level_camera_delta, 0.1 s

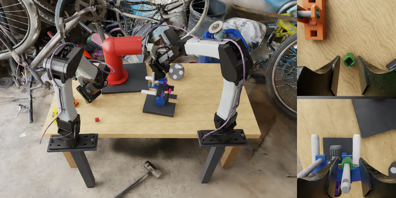R 35 817 869, -66 74 13, 20 1 98, 41. L -309 978 854, -54 77 36, 57 2 82, 34. Camera 1402, 0 75 66, 100 0 0

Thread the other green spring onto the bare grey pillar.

R500500500500500500499 L500500500500500500496
